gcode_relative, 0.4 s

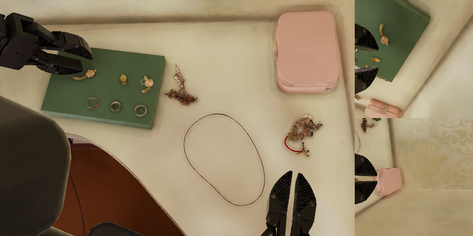R 257 -220 200, 95 16 -28, 16 -99 -2, 8. L 378 216 93, 36 -56 -75, 57 -50 65, 29. Camera 68 -185 870, 31 22 -93, 38 -92 -9

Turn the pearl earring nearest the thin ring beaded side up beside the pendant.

T1 G91 G1 X0.0 Y0.0 Z0.0 A0.0 B0.0 C0.0 S7.2
T2 G91 G1 X1.5 Y-0.4 Z-0.3 A16.2 B-8.3 C-24.7 S29.0
